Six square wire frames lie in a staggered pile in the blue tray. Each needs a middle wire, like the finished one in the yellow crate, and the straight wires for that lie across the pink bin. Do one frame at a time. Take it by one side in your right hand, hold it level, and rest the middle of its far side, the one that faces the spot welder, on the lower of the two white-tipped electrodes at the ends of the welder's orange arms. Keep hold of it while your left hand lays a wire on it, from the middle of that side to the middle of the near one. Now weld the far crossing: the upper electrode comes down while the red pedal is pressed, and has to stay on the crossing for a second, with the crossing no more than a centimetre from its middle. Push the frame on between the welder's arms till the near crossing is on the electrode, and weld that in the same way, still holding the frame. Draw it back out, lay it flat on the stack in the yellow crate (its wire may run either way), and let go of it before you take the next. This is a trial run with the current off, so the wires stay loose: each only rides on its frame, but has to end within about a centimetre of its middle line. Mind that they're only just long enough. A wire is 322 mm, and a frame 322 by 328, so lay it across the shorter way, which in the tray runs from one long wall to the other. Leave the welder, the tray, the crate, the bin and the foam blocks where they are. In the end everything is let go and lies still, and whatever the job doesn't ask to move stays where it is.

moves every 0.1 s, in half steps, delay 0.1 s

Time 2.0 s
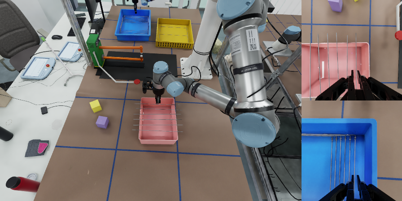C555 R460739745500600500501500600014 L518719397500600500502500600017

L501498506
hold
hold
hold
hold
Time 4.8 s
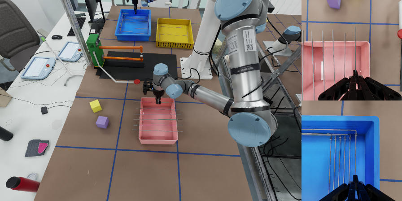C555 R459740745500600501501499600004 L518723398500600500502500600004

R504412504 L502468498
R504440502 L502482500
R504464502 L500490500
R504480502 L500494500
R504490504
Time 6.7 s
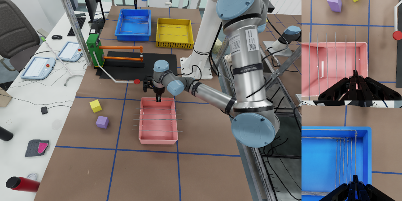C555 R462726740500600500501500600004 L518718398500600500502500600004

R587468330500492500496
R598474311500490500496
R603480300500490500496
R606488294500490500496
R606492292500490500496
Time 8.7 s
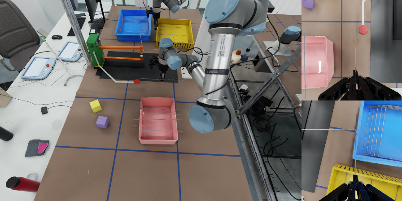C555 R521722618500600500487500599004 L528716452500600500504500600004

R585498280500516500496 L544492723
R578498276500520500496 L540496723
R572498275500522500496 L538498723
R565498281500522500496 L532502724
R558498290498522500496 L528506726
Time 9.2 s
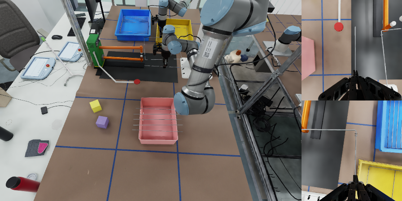C555 R532721585500600500497500600004 L534716485500600500505500600004

R545500329500520500496 L523510715
R534500366500516500496 L520512705
R522500412500510500496 L515510665
R513500447500506500496 L512508629
R507500471 L508506586
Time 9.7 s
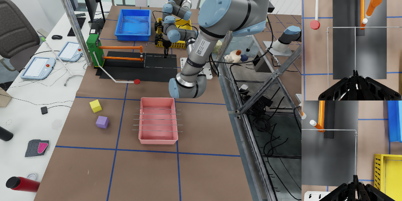C555 R538721564500600499505501600004 L537717515500600500505500600004

R505500486 L505504552
R503500492 L502502528
R504500496 L501500514
L501500508
L500500504
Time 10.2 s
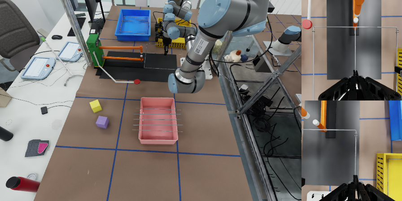C555 R538721562500600499506501600004 L537718521500600499505501600004

hold
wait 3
R488500503 L496506498500502500496
R478500506 L490514501
R461500510 L474524502
R445500511 L460534504500502502496
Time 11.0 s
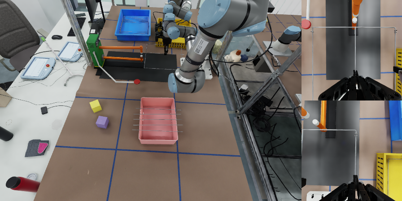C555 R537722562500600500506500600004 L537719522500600500506500600004

R443500509 L444528503
R444500507 L432522504
R458500504 L434512504
R472500502 L440506505
R484504501 L458502504
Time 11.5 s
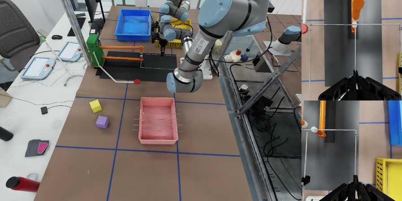C555 R530722563500600500506500600004 L529722522499600500506500600004

R492508501 L474500502
R494514501 L484504501
R496516500 L492510501
R498514500 L494514501
R498512500 L496518500
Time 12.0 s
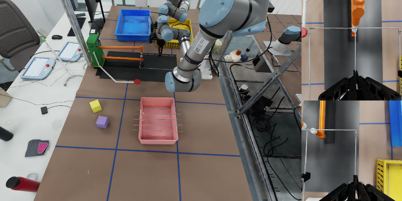C555 R529723563500600499506501600004 L525723523499600500506500600004

R500508500 L498516498
R500504500 L498512498
L500508496
L500506498
L500504498
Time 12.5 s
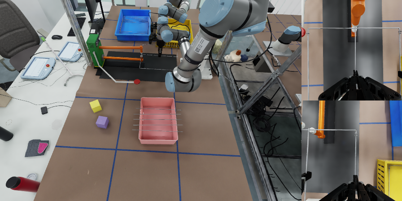C555 R529724563500600499506501600004 L525725523499600500506500600004

L500504498
hold
hold
hold
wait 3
L500498500500500500514
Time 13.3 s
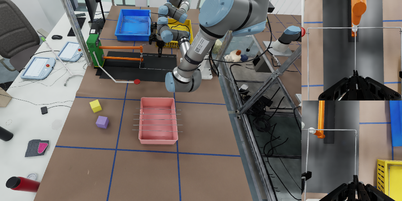C555 R529724563500600499506501600004 L525725522499600500506500600004

L500498500500500500511
L500498500500500500511
L500498500500500500511
L500484500500500500508
L500470500
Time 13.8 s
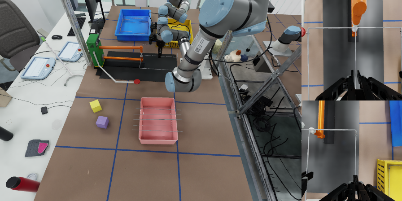C555 R529724563500600499506501600004 L525725522499600500506500600015

L489452485
L475438468
L445448429
L420464395
L397480363500500500493
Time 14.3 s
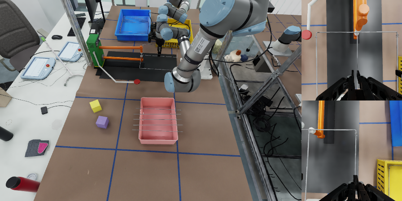C555 R529724563500600499506501600004 L521718517499600500506500600015

L383488342500500500493
L375494333500500500491
L372496327
L370496323500500498491
L370496321502500498495
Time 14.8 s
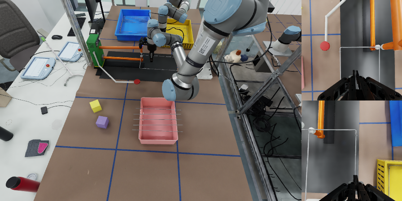C555 R529724563500600499506501600004 L505717496499600499506501600007

L370510325502500498493
L372526327500500500494
L388568347500500500495
L404604366
L431622404
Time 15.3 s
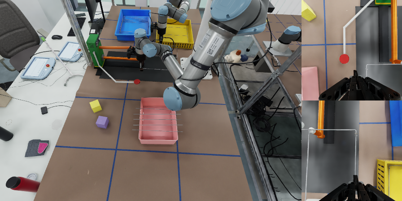C555 R529724563500600499506501600004 L485722468500600500506500600000

L454626434
L472608458
L486588477
L495562488
L497538494
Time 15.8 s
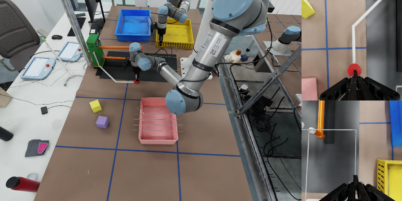C555 R529724563500600499506501600004 L479738460500600500507500600000

L500522496
L500512496
L500508496
L500506498
L500504498
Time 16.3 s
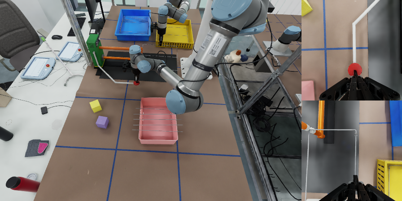C555 R529724563500600499506501600004 L479741460500600500507500600000

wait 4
L500500500
L500502500
L500504500
L500506500
L500506500
L500504500
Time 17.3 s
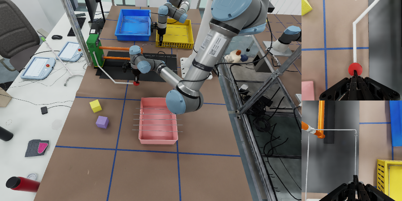C555 R529724563500600499506501600004 L479741460500600500506500600000

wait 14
L502490500
L502476500
R494490501 L502464500
R488482501 L500454502
R450482504500500498496 L498460500
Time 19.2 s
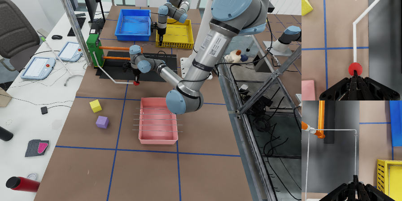C555 R529724563500600499506501600004 L480739460500600499506501600000

R414484506 L498470500
R366490510 L498482500
R330496513 L498488500
R304498513 L498492502
R288498515 L498494502
